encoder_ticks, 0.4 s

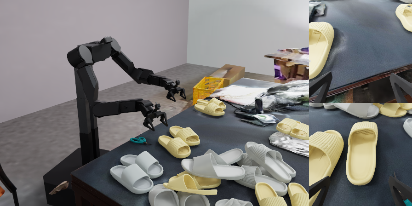R joints -28 8 18 -74 -6 -46 45, 584 -285 87, 71 -43 -55, -52 -85 0, 99. L joints 31 -33 -32 75 42 -19 -29, 570 212 98, 71 -49 -50, -57 -82 0, 100. Camera 1077 -1726 795, -32 88 -34, 94 34 0
1733,2136,2248,1206,1976,1529,2564,99,2397,1668,1684,2896,2525,1836,1719,100

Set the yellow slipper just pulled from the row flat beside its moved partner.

1748,2134,2251,1161,2004,1530,2585,100,2397,1668,1684,2896,2525,1836,1719,100
